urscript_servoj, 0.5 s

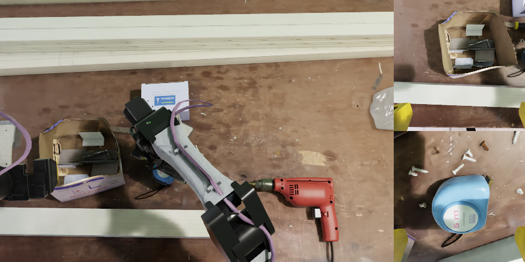R joints 36 127 109 -72 -1 65, 348 24 76, -1 2 -100, -50 -87 -1, 94. L joints 12 78 97 -84 6 11, 275 273 309, 45 -1 -89, 0 -100 1, 94. Camera 78 -48 995, 36 -1 -93, -3 -100 0
servoj([0.6230, 2.2192, 1.9008, -1.2503, -0.0212, 1.1408]) # right
rq_move(0) # right
servoj([0.2181, 1.3559, 1.6981, -1.4595, 0.1081, 0.1902]) # left
rq_move(0) # left

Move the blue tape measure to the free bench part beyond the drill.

servoj([0.6324, 2.2359, 1.9210, -1.2669, 0.0011, 1.1956]) # right
